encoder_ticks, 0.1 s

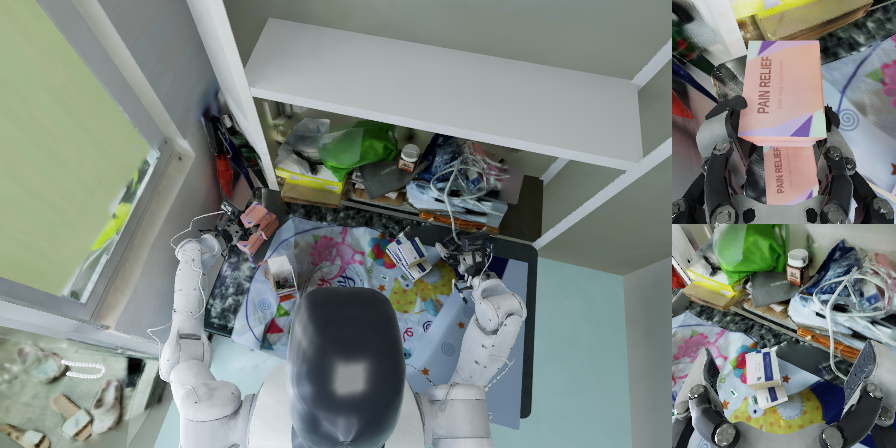R joints -86 -77 122 -126 -48 -26 61, 457 -350 328, 93 25 -27, 25 -97 -4, 120. L joints 54 -60 -76 -56 64 -43 -16, 605 303 133, 70 -54 -47, -61 -79 0, 57. Camera 51 -7 1343, 41 1 -91, -1 -100 -1
1070,1177,3433,611,1501,1757,2738,120,2661,1361,1181,1408,2776,1554,1863,57

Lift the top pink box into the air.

1070,1177,3433,611,1501,1757,2738,120,2662,1360,1181,1405,2776,1555,1862,17
